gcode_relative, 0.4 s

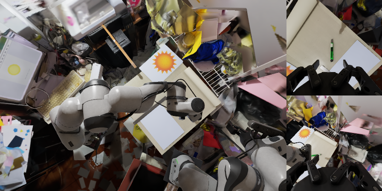R 350 -432 405, 49 0 -87, 3 -100 2, 88. L 360 -197 126, 1 -3 -100, -98 -20 -1, 88. Camera 201 26 1142, 14 6 -99, 38 -92 0

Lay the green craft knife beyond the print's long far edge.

T2 G91 G1 X-3.2 Y4.9 Z5.9 A0.3 B-0.3 C-0.2 S88.4
